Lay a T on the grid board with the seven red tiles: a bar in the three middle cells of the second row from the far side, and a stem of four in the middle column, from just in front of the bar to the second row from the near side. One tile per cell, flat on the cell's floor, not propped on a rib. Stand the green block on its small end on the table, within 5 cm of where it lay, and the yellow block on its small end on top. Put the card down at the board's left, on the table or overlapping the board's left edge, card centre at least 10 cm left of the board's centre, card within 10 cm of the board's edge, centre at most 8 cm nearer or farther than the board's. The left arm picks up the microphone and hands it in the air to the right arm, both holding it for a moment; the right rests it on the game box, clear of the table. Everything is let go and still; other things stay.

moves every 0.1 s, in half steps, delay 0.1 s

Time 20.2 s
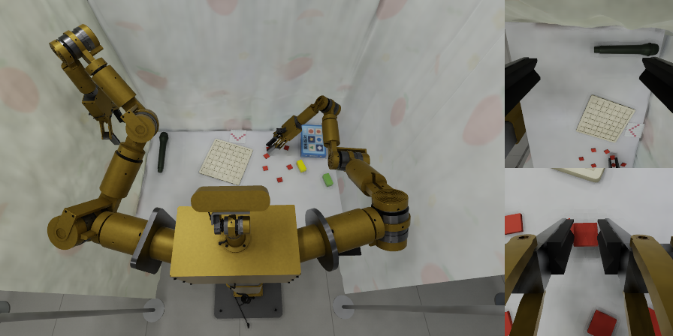C563 R518804433444582492496507600024e584734376 L372718397497600499497501600092e418666373

R412498472495508490500e462486495
R407496468495508488500e460482494
R407494464499510489500e461484492
R407494462500512492500e464490489
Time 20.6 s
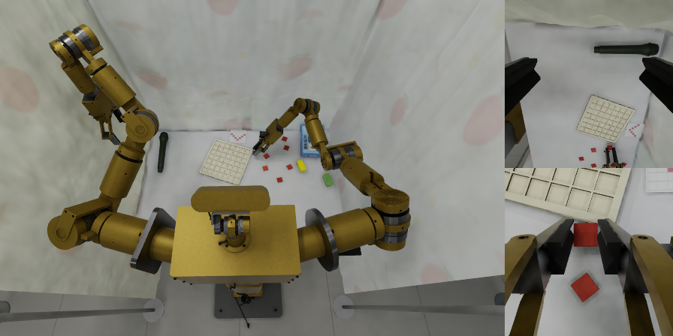C563 R500804427450586494506511599024e576732374 L372718397497600499497501600092e418666373

R412498459500512492500e463484491
R415496456500512492500e463480491
R421496456500510492500e463480491
R428498455502510494500e467482490
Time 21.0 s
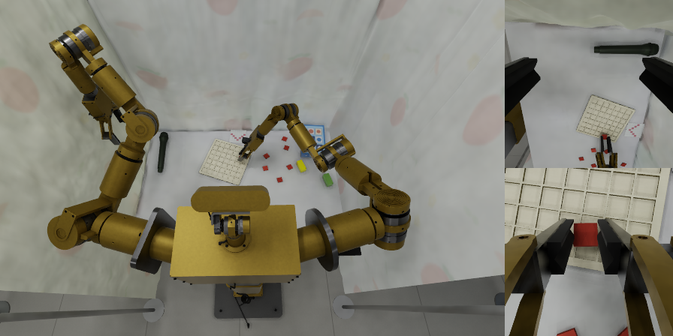C563 R481803419455589498518511598024e569729372 L372718397497600499497501600092e418666373

R434498457504512495500e474486490
R445502461504512495500e475484493
R448498464503510497500e477484493
R458502466503508497500e479486494
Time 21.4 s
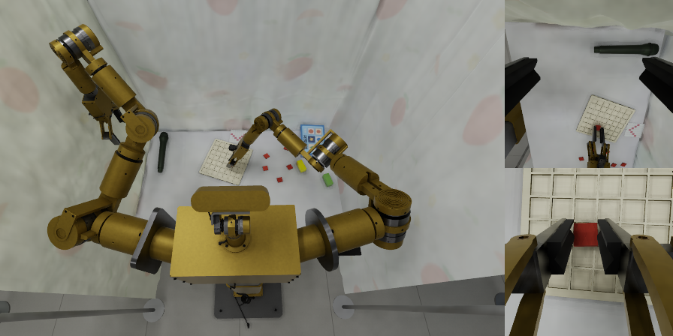C563 R468804410459591504529509595024e564726370 L372718397497600499497501600092e418666373

R464500473504506499500e483490493
R473500479504506499500e489492495
R482502484e489492497
R490500491e492494498
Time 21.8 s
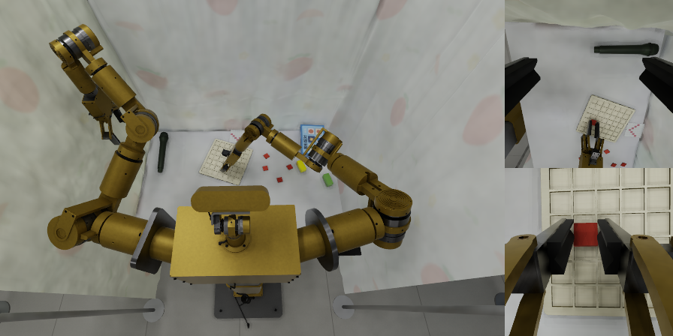C563 R462804405460591508534507594024e561724369 L372718397497600499497501600092e418666373

R497498497e496496499
hold
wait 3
R496508501e495498496
R492526506500502500500e489498495
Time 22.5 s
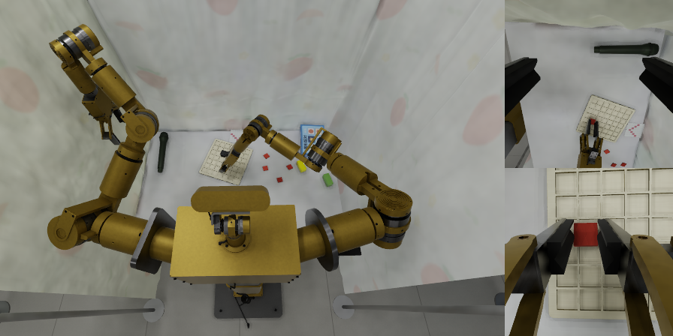C563 R460804404460591509534506594024e560724369 L372718397497600499497501600092e418666373

R494528507e488498492
R498514501e493498496
hold
hold
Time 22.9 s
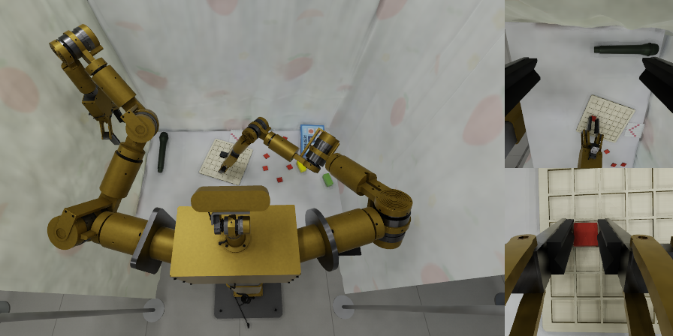C563 R459808405460591509535506593024e558723368 L372718397497600499497501600092e418666373

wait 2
R499500502
R499500504
R498500506
R497500503
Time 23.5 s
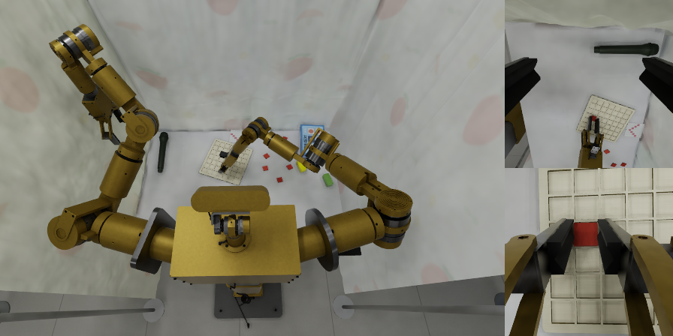C563 R459808405460591509535506593024e558723368 L372718397497600499497501600092e418666373

hold
hold
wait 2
R499498502
R501500504
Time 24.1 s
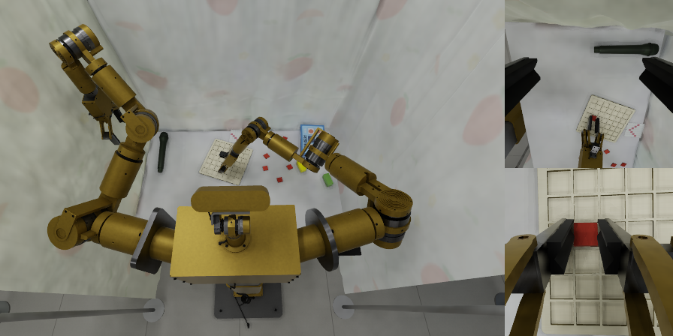C563 R459808406460591509535506593024e557722368 L372718397497600499497501600092e418666373

hold
hold
hold
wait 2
R500500500500500500514
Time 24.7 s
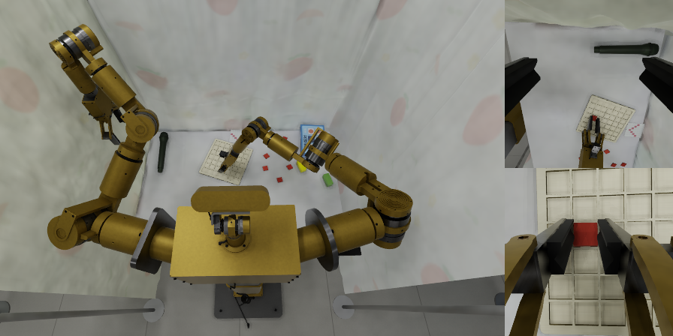C563 R459808406460591509535506593024e557722368 L372718397497600499497501600092e418666373

R500500500500502500512
R500500500500500500508
hold
hold
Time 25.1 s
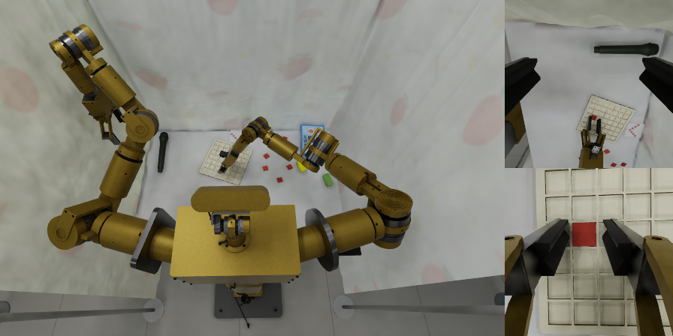C563 R459808406460591509535506594035e557722368 L372718397497600499497501600092e418666373

hold
R500490500
R500480500
R508468507
R517460511
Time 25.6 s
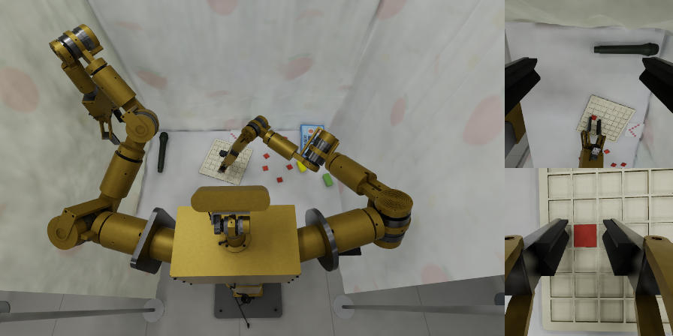C563 R459805406460591509535506594035e558721368 L372718397497600499497501600092e418666373

R513474512
R504492507
hold
hold
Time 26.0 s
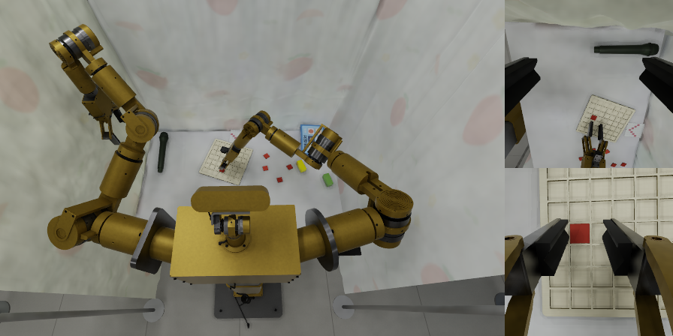C563 R461801408460591509535506593035e560721370 L372718397497600499497501600092e418666373

R499500498e500502500
R500498494497498503500e504510499
R501494490493494508500e513522500
R507494492490494512500e520534498
R515492498490494514500e526544495
R528490512490494518500e533552493
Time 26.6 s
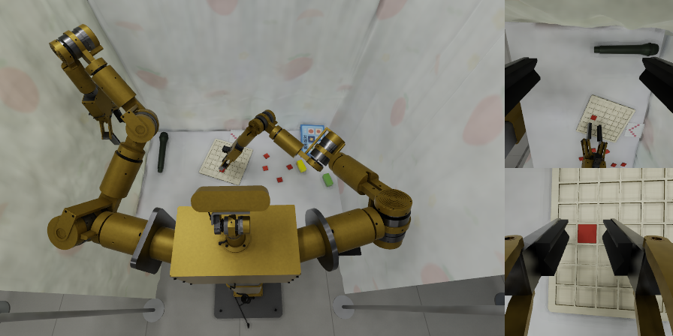C563 R461799406454588503530513595035e563726370 L372718397497600499497501600092e418666373

R544490528492496520500e542558492
R566496545494500519500e547560489
R588504560499502516500e552562486
R612510573504506516500e558562482
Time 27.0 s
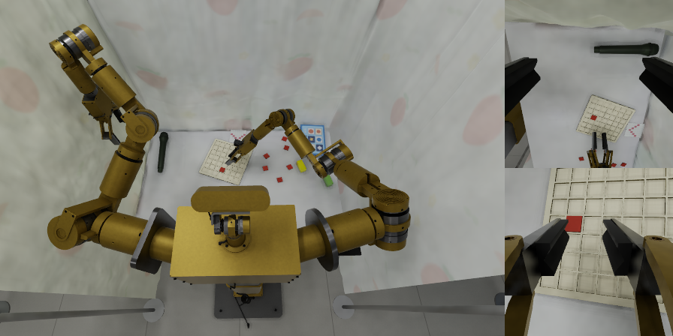C563 R472796413441581497523520595035e572737368 L372718397497600499497501600092e418666373

R637520579507510512500e563564479
R657532576511512505500e564558475
R669536570512512502500e564552475
R675538557513512498500e560546474
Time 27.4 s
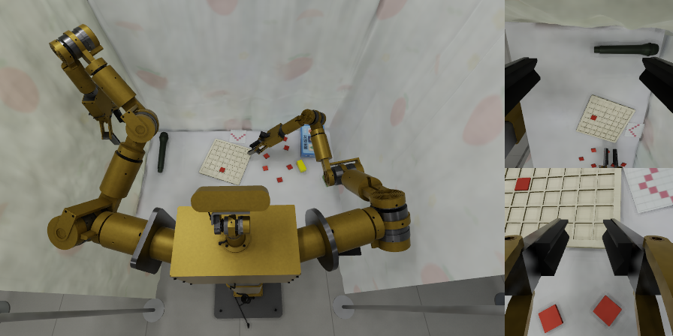C563 R501799429435576506526514596035e584749364 L372718397497600499497501600092e418666373

R672536547512512493500e557538475
R657534533511510491500e551530478
R633526523511508493500e542524479
R598520513506506493500e532518484
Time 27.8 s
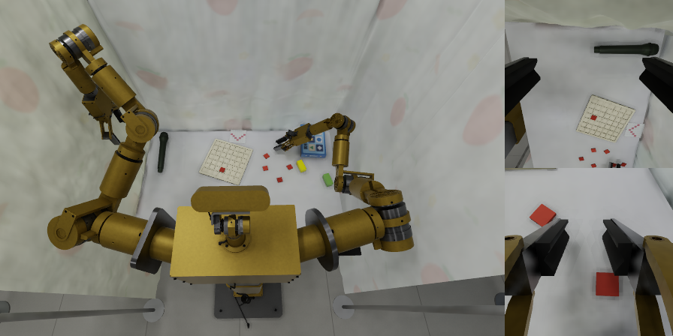C563 R535805439439577518532503595035e595756359 L372718397497600499497501600092e418666373

R559514505504504495500e519510491
R525506501e508506494
R506502500
hold
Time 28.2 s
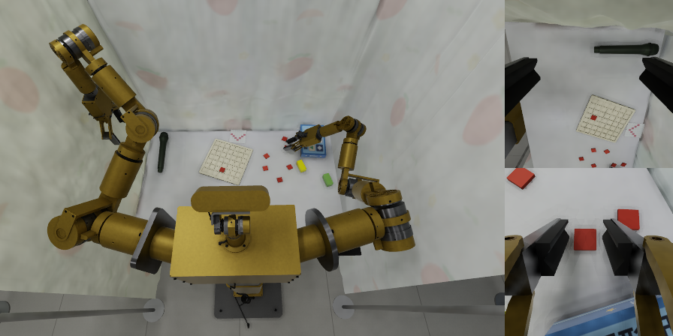C563 R545807440442578522534500594035e599759357 L372718397497600499497501600092e418666373

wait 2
R501504498
R501506498
R500504500
R500504500498502499500
R500504500
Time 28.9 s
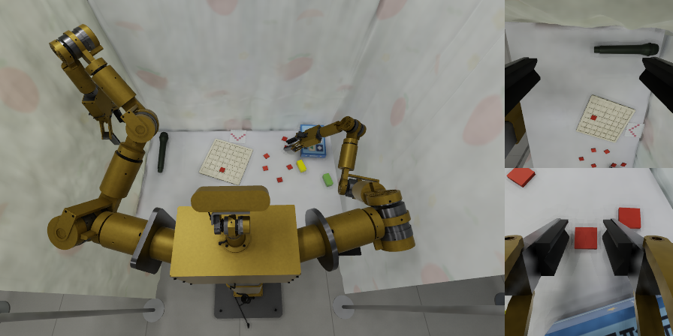C563 R545808440442579522534500594035e599759357 L372718397497600499497501600092e418666373

R500504500
R501504498
R501504498
R500504500
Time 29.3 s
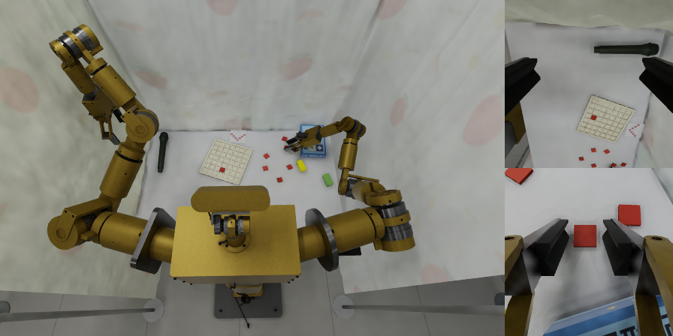C563 R546809440442579522535500594035e599759357 L372718397497600499497501600092e418666373

R500504500
R501504498
R501504498
R500506500
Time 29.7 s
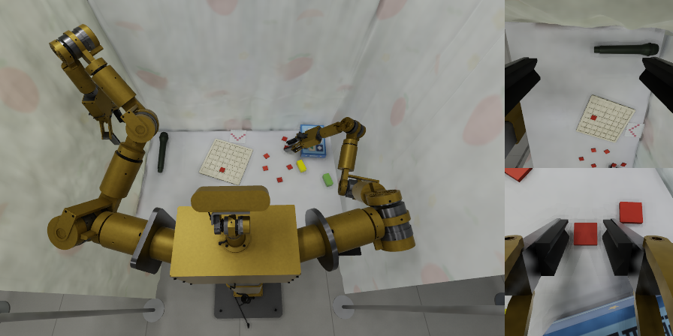C563 R546810439442579522535500594035e599759357 L372718397497600499497501600092e418666373

R500504500
R500504500
R500504500
R501504498
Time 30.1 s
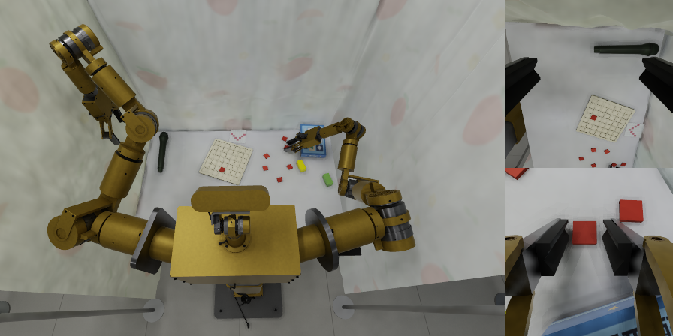C563 R546810440442579522535500594035e599759356 L372718397497600499497501600092e418666373

hold
R500504500
hold
R498504499
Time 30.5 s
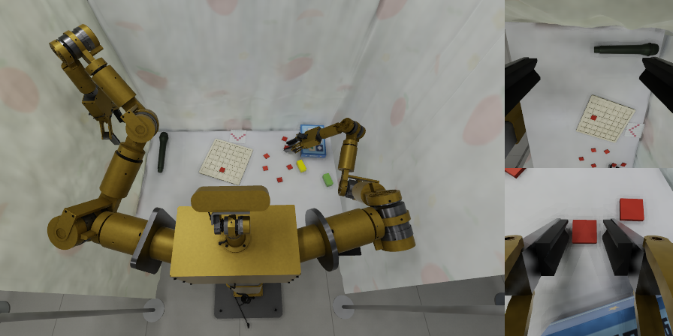C563 R546811440442579522535500594035e599759356 L372718397497600499497501600092e418666373

R500500500
R500500500
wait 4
R500500500500500500485
R500500500500500500485
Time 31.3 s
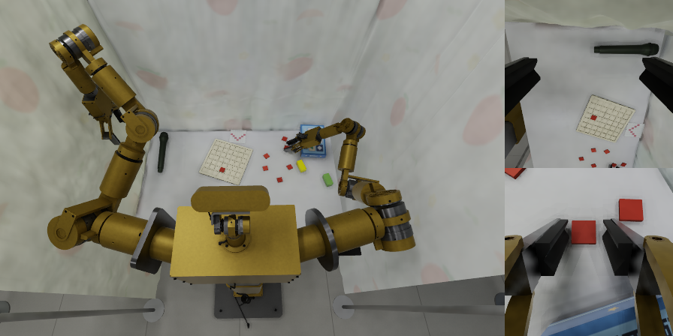C563 R546811440442578522535500594033e599759356 L372718397497600499497501600092e418666373

R500498500500500500490
hold
hold
hold
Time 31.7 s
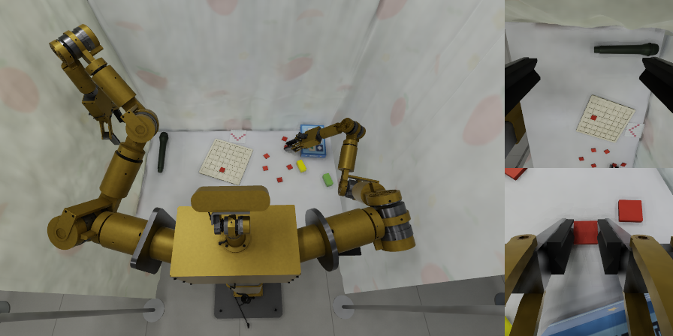C563 R546811440442578522535500594024e599759356 L372718397497600499497501600092e418666373

R500490500500500500506
R500480500
R485460495
R469444493
R464436493
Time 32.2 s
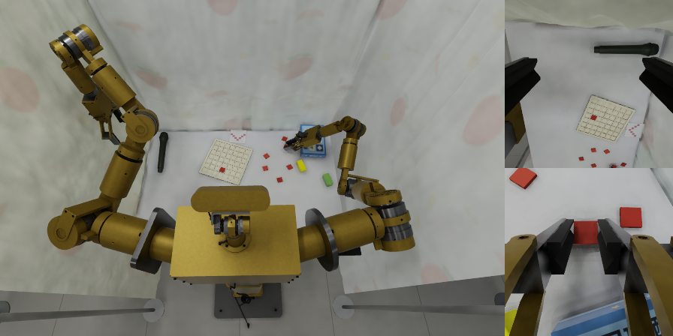C563 R544806439442579521536501593024e598758357 L372718397497600499497501600092e418666373

R463436491
R478462496
R493488502
hold
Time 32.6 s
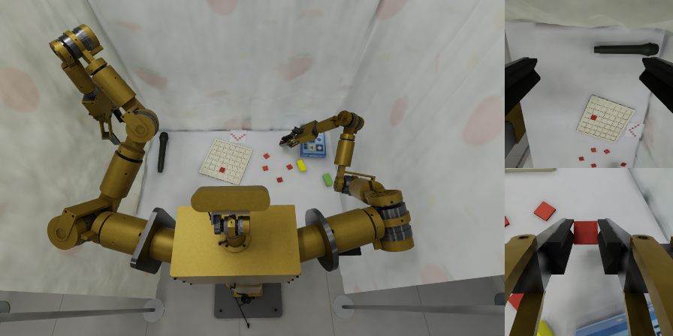C563 R539796437442579522535500594024e594756360 L372718397497600499497501600092e418666373

hold
R478502498498500501500e489496501
R417510490489502503500e460486507
R343516474478500504500e425470513
R287516453475496501500e397452515
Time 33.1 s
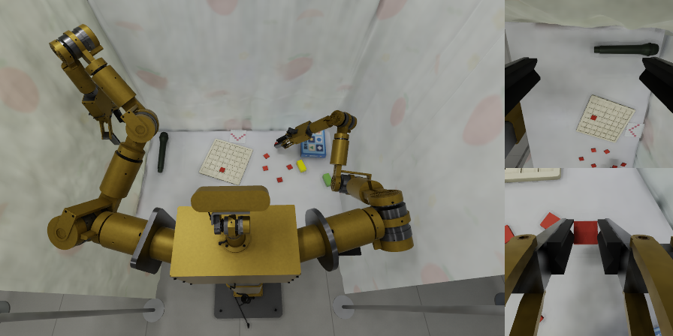C563 R527798436442580517537507593024e588754360 L372718397497600499497501600092e418666373

R262512431479494494500e382440511
R269508414488492486500e380430502
R300506409498492480500e389424494
R344502420507492477500e405428490
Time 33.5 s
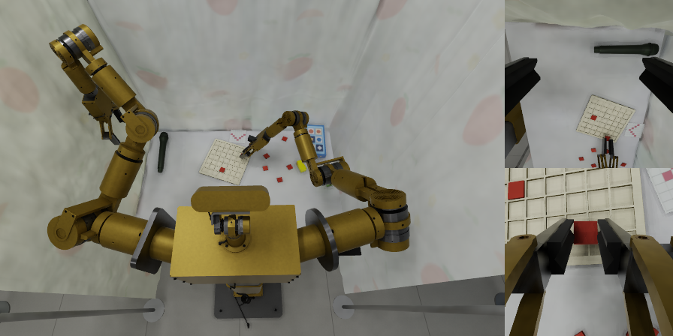C563 R482804421449586505537517591024e566742362 L372718397497600499497501600092e418666373

R393498441512492481500e426438488
R438494469510494488500e457462491
R476496489505496497500e483484495
R495496496
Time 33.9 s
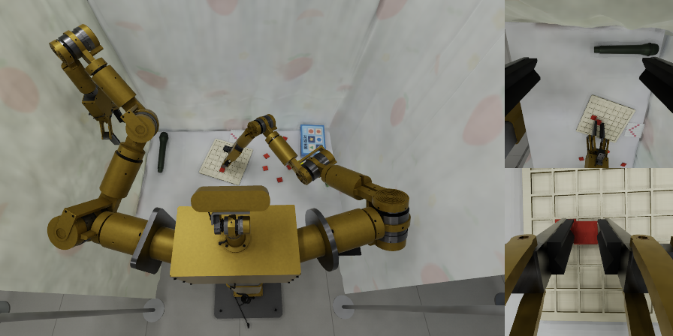C563 R463805411459591509535507593024e552731360 L372718397497600499497501600092e418666373

hold
hold
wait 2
R499508502e498496501
R499522502e500498500
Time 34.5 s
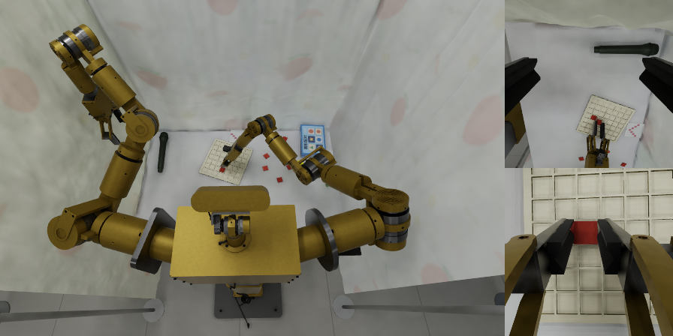C563 R462804412458590510535506593024e552731360 L372718397497600499497501600092e418666373

R500526500e500500500
R502514501e498498499
hold
hold
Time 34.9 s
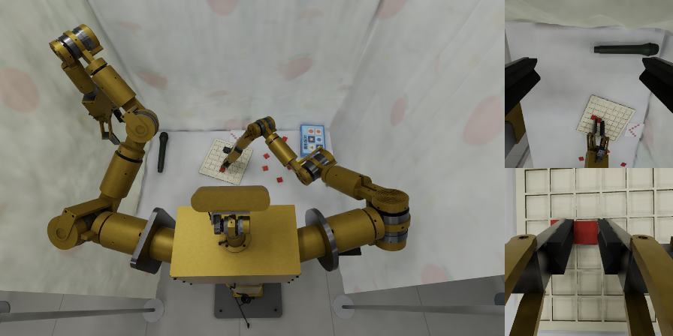C563 R462808412458590510535506594024e553732360 L372718397497600499497501600092e418666373

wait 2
R498500501
hold
R499500504
R496502505
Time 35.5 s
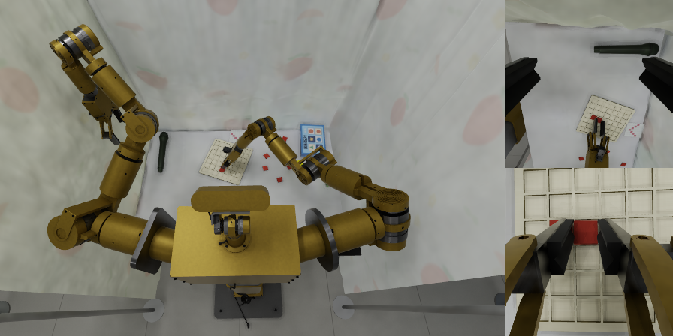C563 R462808412458590510535506593024e553732360 L372718397497600499497501600092e418666373

R497502503
Re505488512
Re505490510
R505500506
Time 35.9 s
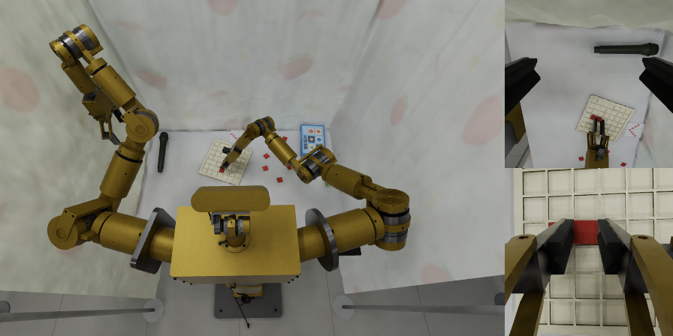C563 R461808412458590509535507594024e553730361 L372718397497600499497501600092e418666373

hold
hold
hold
hold
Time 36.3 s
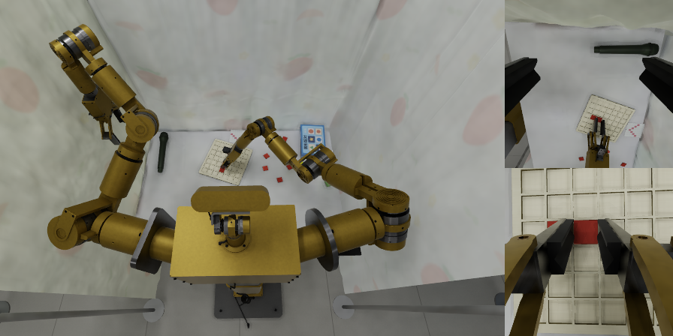C563 R462808412458590509535506594024e553730361 L372718397497600499497501600092e418666373

R500500500501500498514
R500500500501500498512
R500498500500500500508
hold
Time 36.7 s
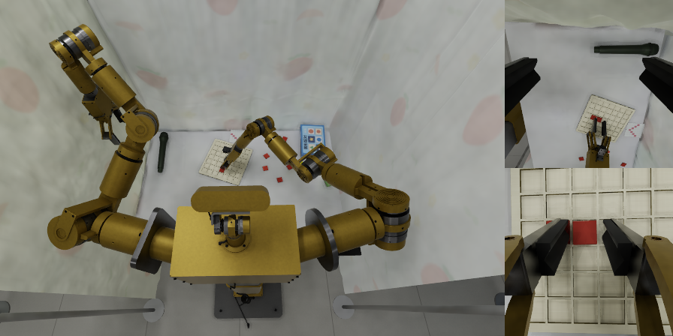C563 R462808413459591509535506594035e553730361 L372718397497600499497501600092e418666373

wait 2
R500490500
R500480500
R508468507
R517460511
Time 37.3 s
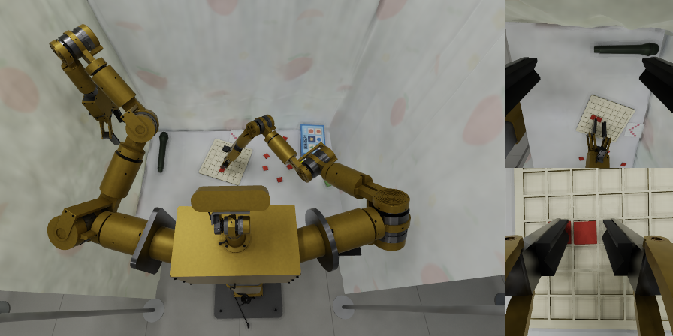C563 R462806413459591509535506593035e553729362 L372718397497600499497501600092e418666373

R514476510482540505500
R505494506464580508500e502500501
R500500500462586509500e499500498
R500500500462584507500
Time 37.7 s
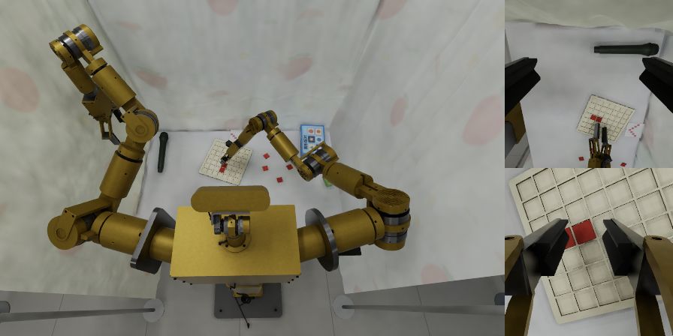C563 R464801414459591509568524569035e554729362 L372718397497600499497501600092e418666373

R498500499462584509500
R497498497462584509500
R497500495478546504500
R495500494496506501500
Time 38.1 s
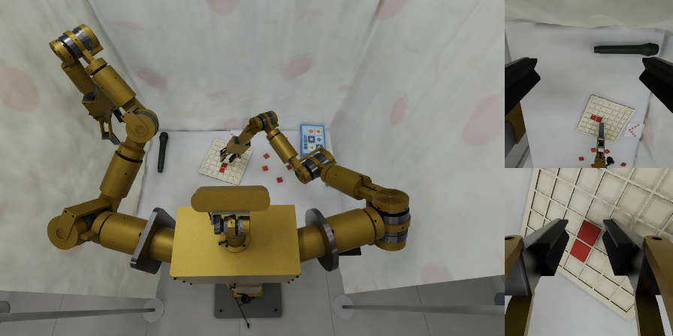C563 R465801414460591510591540509035e552730360 L372718397497600499497501600092e418666373

Re507500506
hold
R503500503
hold
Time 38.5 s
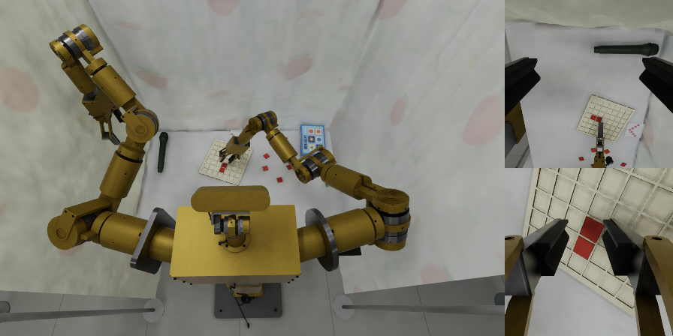C563 R464802414460591509591540507035e552730361 L372718397497600499497501600092e418666373

hold
hold
R505500504502502499500e504502501
R519504514504504495500e510502507
R539508529507508490500e518498516
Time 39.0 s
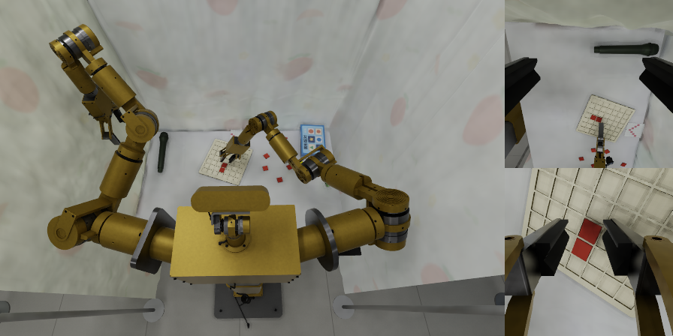C563 R465802414461591510592539507035e553730361 L372718397497600499497501600092e418666373

R560510545513514483500e529496521
R579514557517518478500e536494527
R597516567520520477500e543492532
R614516574522522475500e550490534
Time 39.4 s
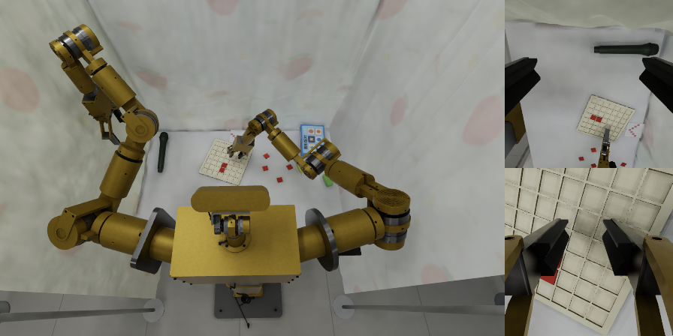C563 R479805424475594523596527498035e559729366 L372718397497600499497501600092e418666373

R629516576523524473500e556486538
R640512577525526474500e560482537
R648508576526526476500e562482535
R652504573526524476500e561480533
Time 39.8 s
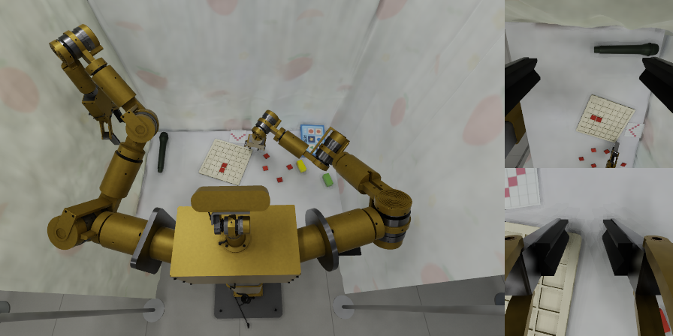C563 R506808439498591541598511481035e570726373 L372718397497600499497501600092e418666373

R649502566523524478500e554476529
R636498555520522481500e549476523
R618494546517518484500e542480519
R590492533512512489500e533484514
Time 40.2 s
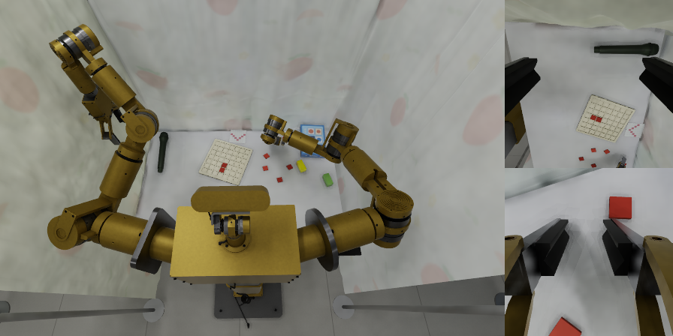C563 R535809451519582554594501465035e581722378 L372718397497600499497501600092e418666373

R554494521508506494500e522490509
R522498509e510496503
R506500502
hold
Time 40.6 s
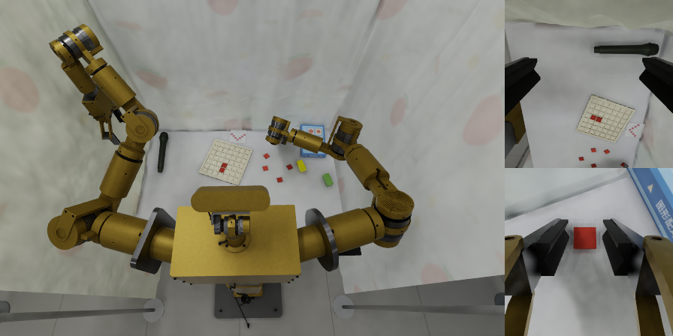C563 R545808454525579557592500461035e585720380 L372718397497600499497501600092e418666373

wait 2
R500502500
R500504500
R500506500
R498506499
R498504499
R498504499
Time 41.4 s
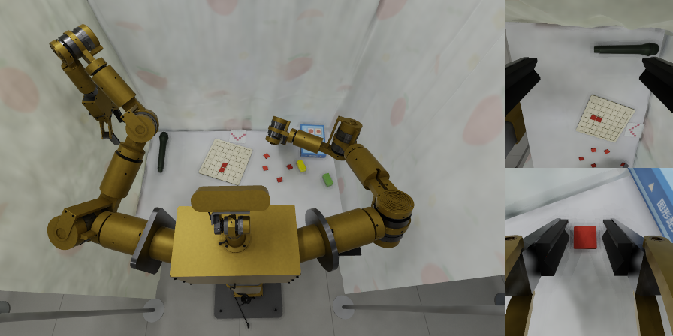C563 R545808454525579557592500461035e585721380 L372718397497600499497501600092e418666373

R499504498
R499506498
R498506499
R498504499
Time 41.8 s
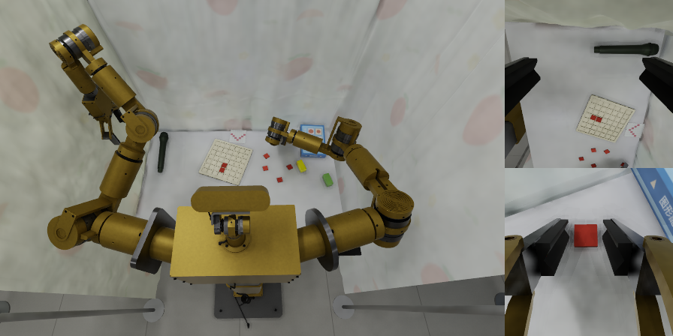C563 R545809454525579557592500461035e585721380 L372718397497600499497501600092e418666373

R500504500
R500506500
R498504499
R498504499
